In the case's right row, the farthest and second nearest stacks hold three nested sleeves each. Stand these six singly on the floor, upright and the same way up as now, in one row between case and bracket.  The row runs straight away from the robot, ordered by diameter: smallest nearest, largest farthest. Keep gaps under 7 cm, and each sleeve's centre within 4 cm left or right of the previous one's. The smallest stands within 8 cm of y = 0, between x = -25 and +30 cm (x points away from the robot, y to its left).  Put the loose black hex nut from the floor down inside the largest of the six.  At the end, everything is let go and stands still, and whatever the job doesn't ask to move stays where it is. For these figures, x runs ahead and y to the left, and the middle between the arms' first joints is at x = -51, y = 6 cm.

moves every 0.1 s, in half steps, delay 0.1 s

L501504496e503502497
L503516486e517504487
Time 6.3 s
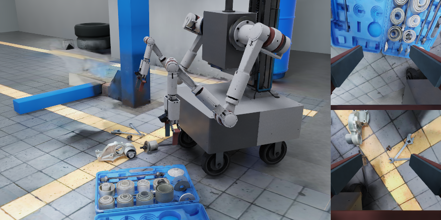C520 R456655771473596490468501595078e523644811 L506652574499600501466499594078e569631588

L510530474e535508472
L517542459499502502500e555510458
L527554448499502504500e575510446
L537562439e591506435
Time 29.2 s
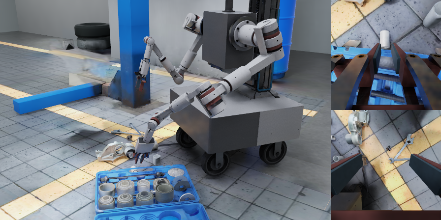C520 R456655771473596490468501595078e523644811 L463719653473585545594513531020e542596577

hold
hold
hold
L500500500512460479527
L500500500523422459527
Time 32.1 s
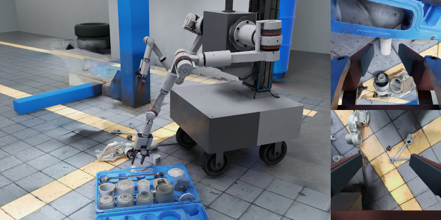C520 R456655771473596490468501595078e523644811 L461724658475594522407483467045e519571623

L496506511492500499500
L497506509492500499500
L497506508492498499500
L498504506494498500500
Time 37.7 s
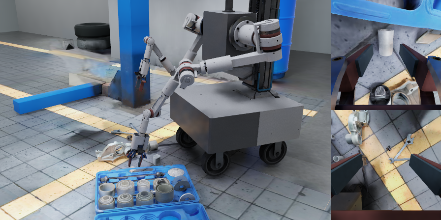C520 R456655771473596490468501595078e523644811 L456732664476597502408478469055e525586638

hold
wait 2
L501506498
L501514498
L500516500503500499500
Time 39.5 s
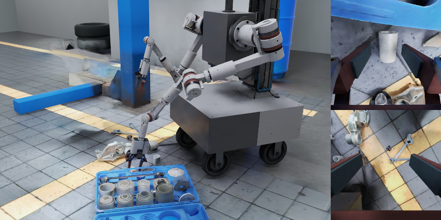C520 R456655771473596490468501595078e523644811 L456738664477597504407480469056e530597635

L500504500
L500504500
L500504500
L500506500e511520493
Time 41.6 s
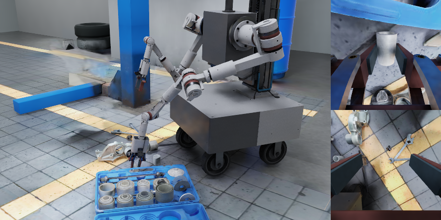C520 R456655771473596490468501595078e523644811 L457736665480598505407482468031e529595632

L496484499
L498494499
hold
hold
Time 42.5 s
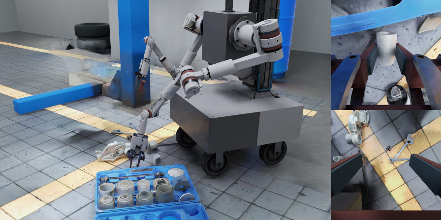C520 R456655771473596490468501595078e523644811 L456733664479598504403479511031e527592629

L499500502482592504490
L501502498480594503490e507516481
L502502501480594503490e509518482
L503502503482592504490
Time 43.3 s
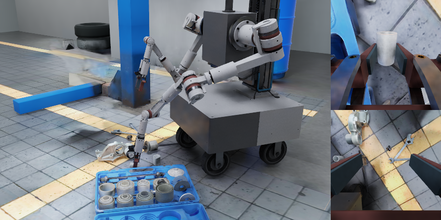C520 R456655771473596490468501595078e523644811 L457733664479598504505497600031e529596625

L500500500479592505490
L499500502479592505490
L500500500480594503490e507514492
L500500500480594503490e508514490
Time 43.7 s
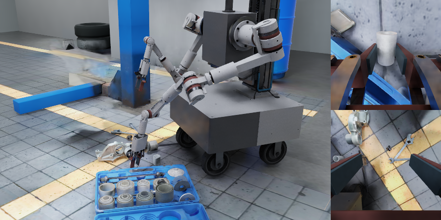C520 R456655771473596490468501595078e523644811 L457733664479598504570512570031e529597625

L509504510485550501490
L517506517490508498490
L517506523490500498490
L520508522490498498490
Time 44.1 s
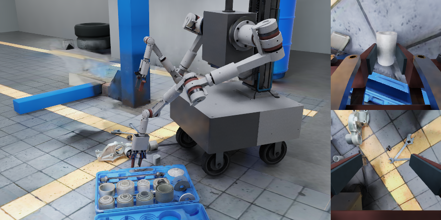C520 R456655771473596490468501595078e523644811 L458734665480598500588518544031e530599627

L515506518492500499490
L515506516492500499490
L517506519490498498490e517520534
L519506524490498498490e522526540
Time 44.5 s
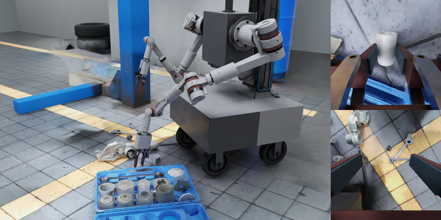C520 R456655771473596490468501595078e523644811 L462735668481598491588521543031e533601636

L524508528491498497490
L518506519492500499490
L509516512
L502526501
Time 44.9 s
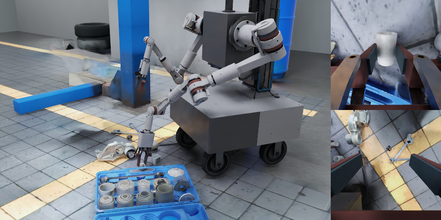C520 R456655771473596490468501595078e523644811 L465736673481597487587522543031e537605643

L502518501
L505508504501498498517
L499500502499498497517
L501500503499500497514
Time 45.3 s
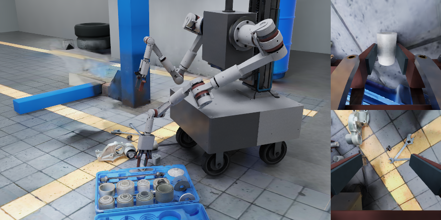C520 R456655771473596490468501595078e523644811 L465739672481597487587523543044e540609644

hold
hold
hold
hold
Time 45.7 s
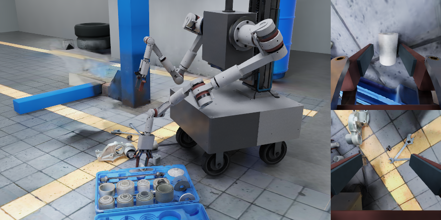C520 R456655771473596490468501595078e523644811 L465739672481597487587523543046e540609644

L501490503
L503478503
L502472505
L500478500
L501488496514502503500
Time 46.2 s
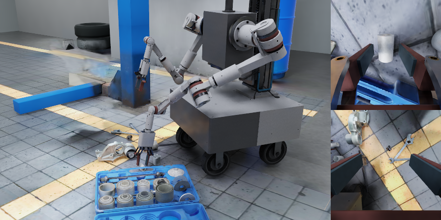C520 R456655771473596490468501595078e523644811 L466735674482597486588523543046e537606638

L503494492528504506500e481492365
L499492478531504509500e497500356
L504494484531502507500
L505496487518502502500
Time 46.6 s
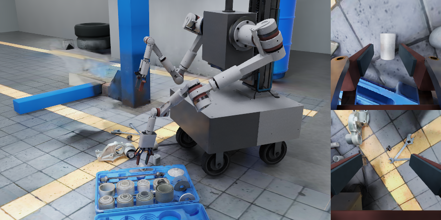C520 R456655771473596490468501595078e523644811 L467733673477597505588519544046e534604617

L502498488516502504500
L503496492521502506500
L506498489520502503500
L502498488518502504500
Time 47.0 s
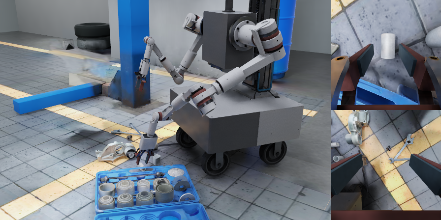C520 R456655771473596490468501595078e523644811 L467732670474594521588515545046e537605602

L503498491518502504500
L505498491516502504500
L501498492514500503500
L502498494514500503500
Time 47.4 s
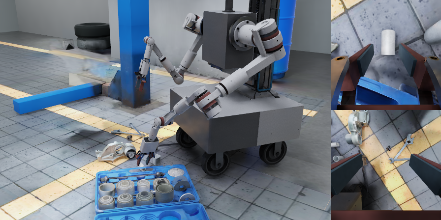C520 R456655771473596490468501595078e523644811 L467732670471590532588512545046e540606594

L502498494512502502500
L502498494512502502500
L501498496512500502500
L502498494510500502500
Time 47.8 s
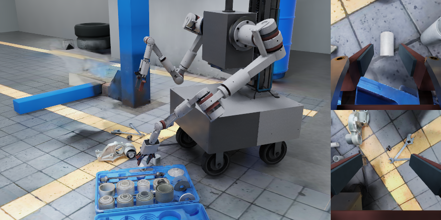C520 R456655771473596490468501595078e523644811 L468731670470586541589509545046e542607590

L501498496508500503500
L501498496509500503500
L504500495512502502500
L502500494513500500500
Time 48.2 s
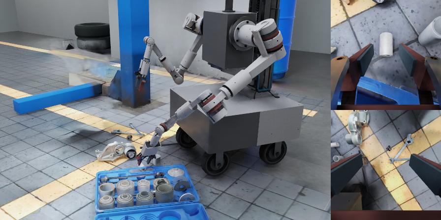C520 R456655771473596490468501595078e523644811 L469730670469582548590508544046e545608587

L499498496512500502500
L501498496512500502500
L503498497510498502500
hold
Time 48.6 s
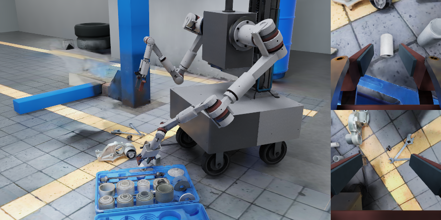C520 R456655771473596490468501595078e523644811 L468730669468577555590506544046e551613585

hold
hold
hold
L497508503
L495514507
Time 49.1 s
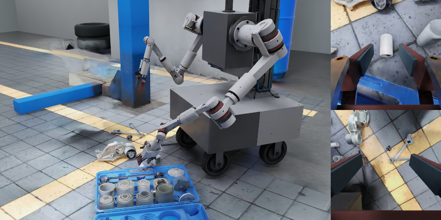C520 R456655771473596490468501595078e523644811 L468730668467576555589506544046e553615585

L497516508
L497514509
L497512508
L497512508
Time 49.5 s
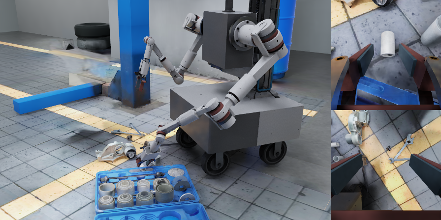C520 R456655771473596490468501595078e523644811 L467733669467577555589506545046e553618588

L498510506
L498508506
L498510506
L499508504
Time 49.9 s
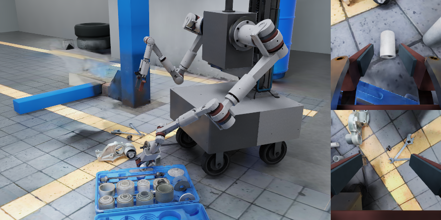C520 R456655771473596490468501595078e523644811 L467735670467577555589506544046e554620592

L499506504
L499506504
L499506504
L499506502
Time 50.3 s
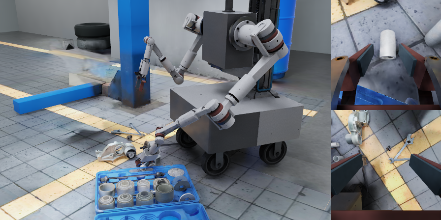C520 R456655771473596490468501595078e523644811 L466736671467577555589506545046e554621594

L499504502
L499504502
L499504502
L499504504
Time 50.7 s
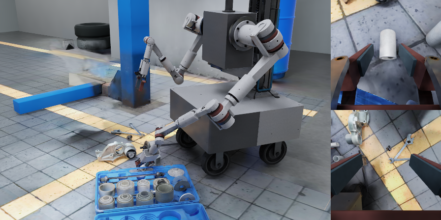C520 R456655771473596490468501595078e523644811 L466737671467577555589506545046e554621595

L499506504
L499504504
L499504502
L501504503
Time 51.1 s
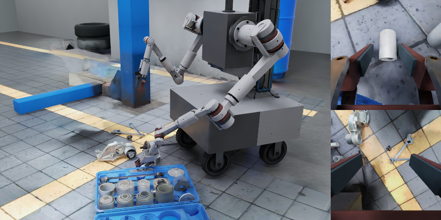C520 R456655771473596490468501595078e523644811 L466738672467577555589506545046e554622597

L499506502
L499504502
L499502502501500498473
L500502500500500500473
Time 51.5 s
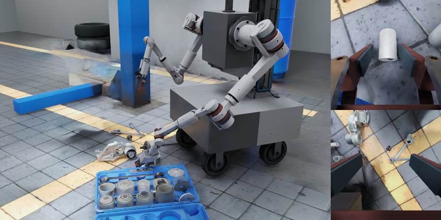C520 R456655771473596490468501595078e523644811 L466739672467577555589506544042e554623598

L500500500500500500482
L502500501500500500490
L500500500500500500490
L500500500500500500490
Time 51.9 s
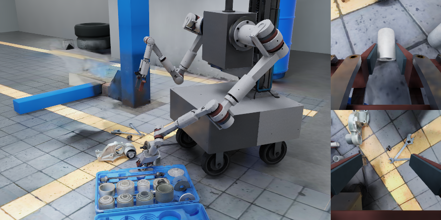C520 R456655771473596490468501595078e523644811 L466739673468576556589505544030e554623598

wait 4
L500488500
L502476501
L501476498
L503478497
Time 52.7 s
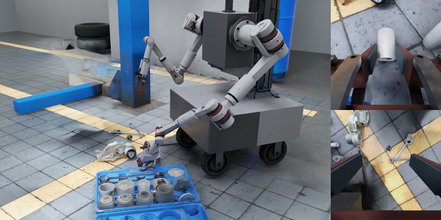C520 R456655771473596490468501595078e523644811 L467737673468577556589505544030e553621595

L507476498
L508474495
L508474495
L508472496
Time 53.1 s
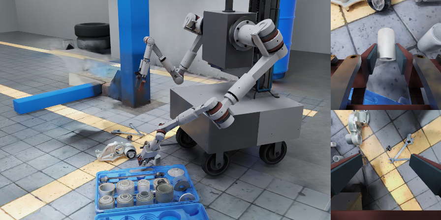C520 R456655771473596490468501595078e523644811 L468731673468577556589505545030e552616588

L508472496
L508472495
L506484496
L501494498
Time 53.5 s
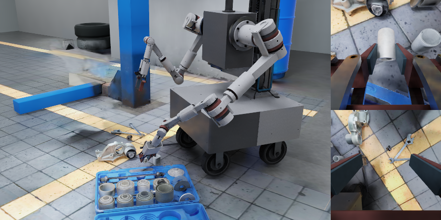C520 R456655771473596490468501595078e523644811 L470726672468577556589505544030e550611583

hold
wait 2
Le500500500
L502498501501496496490e500500500
L505498504505492491490e500500500
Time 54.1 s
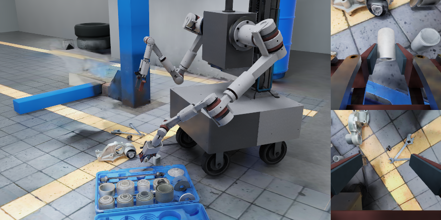C520 R456655771473596490468501595078e523644811 L471726672468577555589504545030e549610582

L507498505508490490490e501500498
L509498505509484486490e499498497
L512496509511480483490e499496497
L515496512512480479490e499498497
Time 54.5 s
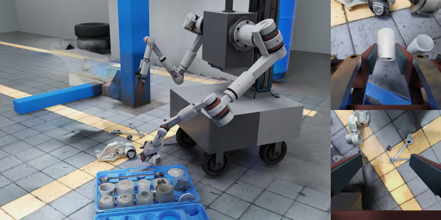C520 R456655771473596490468501595078e523644811 L472726673470576557584493554030e549610582

L517496512513478477490e499498497
L517494512514474473490e499496496
L521492514515470471490e499496496
L521492514515468469490e500494494
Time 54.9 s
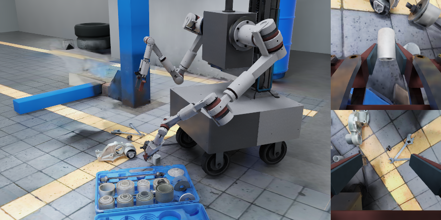C520 R456655771473596490468501595078e523644811 L476724676473576559569472567030e549609582

L524492515516468468490e499496496
L524490515517466464490e499494496
L527490518517466464490e498494495
L527490518516464461490e498494495
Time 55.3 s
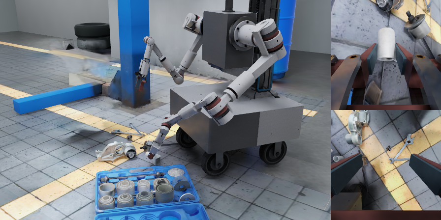C520 R456655771473596490468501595078e523644811 L481723679477575562540449576030e549608580

L529488519517464459490e499496496
L528488517518462457490e500496494
L528488517516462457490e498494493
L529486519514462456490e498494495
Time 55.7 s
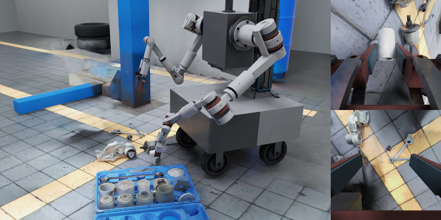C520 R456655771473596490468501595078e523644811 L488720684484573566492433573030e549607579

L531486520514462456490e498494493
L532486518514464456490e500494494
L531484515514464456490e500494494
L528484517514466456490e500494494
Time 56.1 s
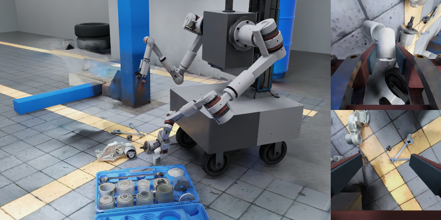C520 R456655771473596490468501595078e523644811 L494717687488572569455434560030e549606578

L530484517511466457490e499494496
L528484517509466457490e499494496
L529484515509470458490e499494496
L527486514508472460490e499496496
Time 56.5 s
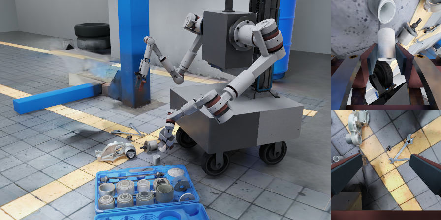C520 R456655771473596490468501595078e523644811 L500714691493569572422451539030e548605577

L525486513507472462490e499496496
L523486513507474464490e499496496
L522486510506478466490e499496496
L519488511506480470490e499496497
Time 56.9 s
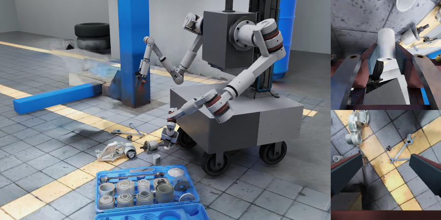C520 R456655771473596490468501595078e523644811 L506710694498566575404478517030e548604576

L517488511505482474490e499496497
L516490508503484475490e499496496
L513492505503486480490e499498497
L511494504502490484490e501498498
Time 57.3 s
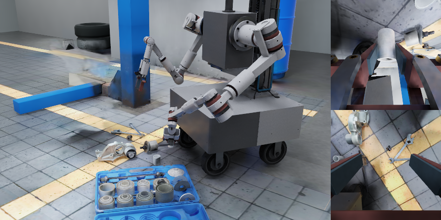C520 R456655771473596490468501595078e523644811 L509708695500564576400494506030e548603576

L508496503500492489490e501498498
L503496503501496496490e500498500
Le500500500
hold
